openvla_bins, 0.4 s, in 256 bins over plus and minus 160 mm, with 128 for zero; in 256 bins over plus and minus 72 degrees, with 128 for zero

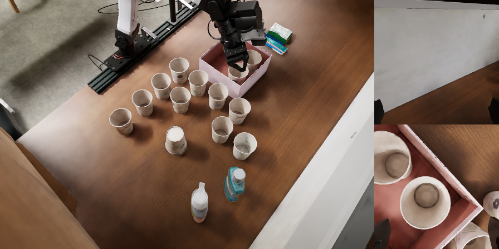R 175 -215 916, 36 47 80, 9 84 -54, 81. L 477 -497 908, 22 87 -44, -97 19 -12, 91. Camera 871, 0 -46 -89

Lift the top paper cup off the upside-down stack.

105 147 123 126 140 135 214 100 150 122 128 132 136 245
